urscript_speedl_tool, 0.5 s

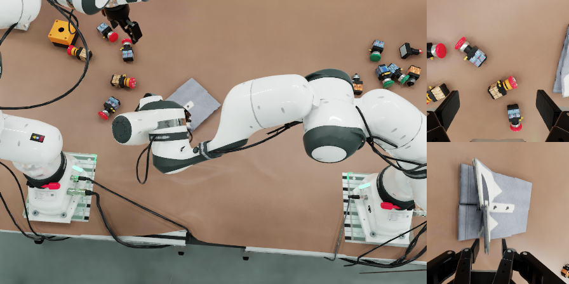R -84 1143 485, 36 84 39, 56 -54 63, 42. L -274 1017 748, 0 100 0, 75 0 -66, 89. Camera 1217, 1 94 35, 100 -1 0

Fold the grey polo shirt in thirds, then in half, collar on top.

speedl(in_tool([-0.016, 0.035, -0.125, 0.01, -0.02, -0.01]), a=5) # right
rq_move(92) # right
speedl(in_tool([0.000, 0.000, 0.000, 0.00, 0.00, 0.00]), a=5) # left
rq_move(0) # left
